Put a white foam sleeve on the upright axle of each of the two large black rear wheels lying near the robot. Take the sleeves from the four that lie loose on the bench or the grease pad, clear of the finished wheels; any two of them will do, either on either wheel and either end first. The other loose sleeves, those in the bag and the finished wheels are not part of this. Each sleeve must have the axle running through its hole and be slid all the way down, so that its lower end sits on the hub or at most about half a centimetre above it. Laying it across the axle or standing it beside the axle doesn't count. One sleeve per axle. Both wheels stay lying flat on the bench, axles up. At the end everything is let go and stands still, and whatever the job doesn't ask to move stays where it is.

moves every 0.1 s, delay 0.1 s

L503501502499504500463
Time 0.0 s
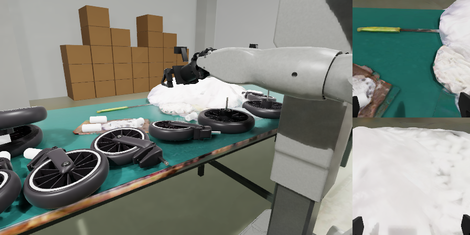C518 R588519533440533573577499564089e685512406 L495527451444539573579499562089e597511330

L508503506498509500463
L509505507496516500477
L506506504495516500500
L504506504494517501500
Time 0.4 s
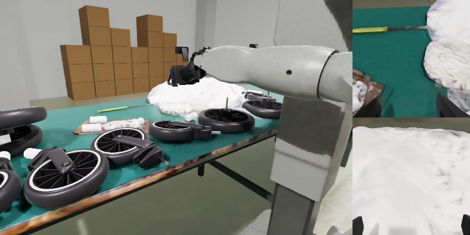C518 R588519533440533573577499564089e685512406 L498527453456541580588502548051e590510325

L504506504495515500500
L504507504495518500500
L505508504495518500500
L504510504494520501500
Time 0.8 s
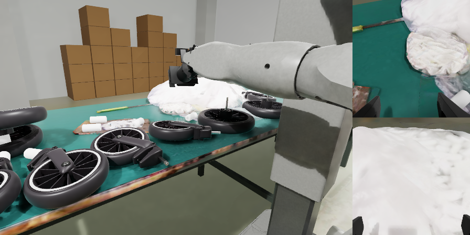C518 R588519533440533573577499564089e685512406 L500530454475547585596504526051e574509318

L505509504495518501500
L506511505494520501500
L504511503495518501500
L504513504494521501500
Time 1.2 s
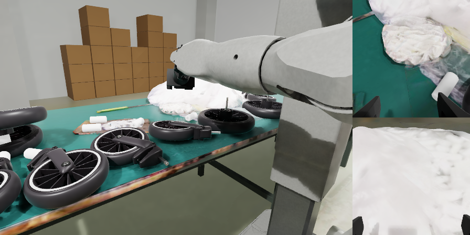C518 R588519533440533573577499564089e685512406 L504535456498553585600505499051e556505315

L502511503495518501500
L502514504493521501500
L501511503495517501500
L502513505494519501500
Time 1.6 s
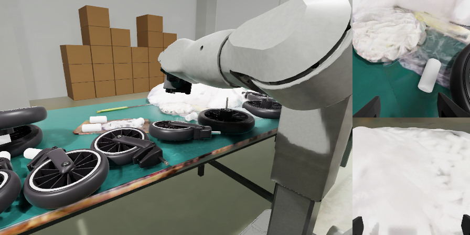C518 R588519533440533573577499564089e685512406 L508541458522560577596503471051e540502316

L497511502495515501500
L502518506495518501500
L499515505496514501500
L501520506495515501500
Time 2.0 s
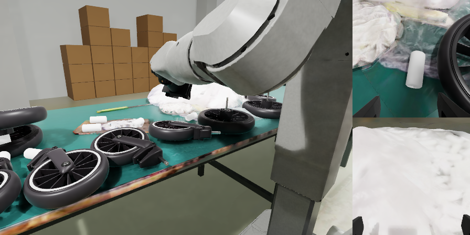C518 R588519533440533573577499564089e685512406 L509547459537564567587502450051e528500321

L501516505496513501500
L500516507498507501500
L500517507
L503517506
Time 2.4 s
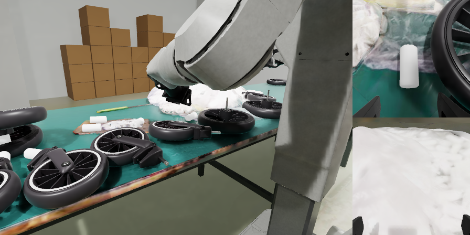C518 R588519533440533573577499564089e685512406 L508553461543567560580502440051e523500327

L508514506
L507507506
L503504505
L500502503
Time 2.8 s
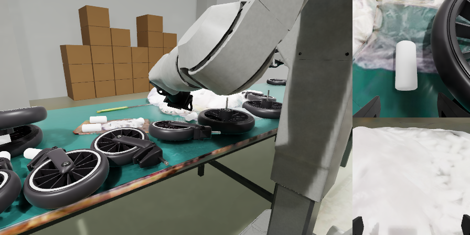C518 R588519533440533573577499564089e685512406 L512557462544567560580501440051e524502329

L500501502
hold
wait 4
L503501505500500500495
L506503510500499500495
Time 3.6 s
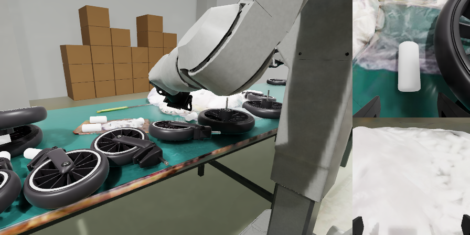C518 R588519533440533573577499564089e685512406 L512558463544567560580501440050e524503331

L511512517
L514521521500498499500
L512526518
L510525514
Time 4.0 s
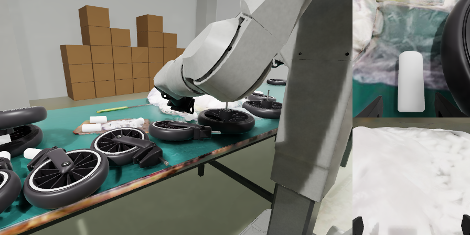C518 R588519533440533573577499564089e685512406 L516565470543567560581500442046e527506336

L504517508
L500511504
L499504502500499501469
L499500501500499501469
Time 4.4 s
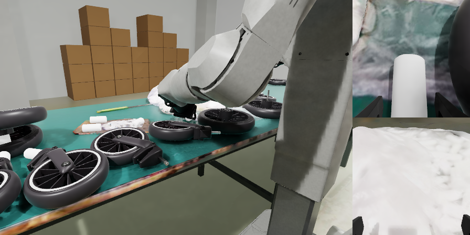C518 R588519533440533573577499564089e685512406 L517571472543567561582501442033e529508339

L500500500500500500483
L501501499500500500494
L501500499500500500494
L501500499500500500494
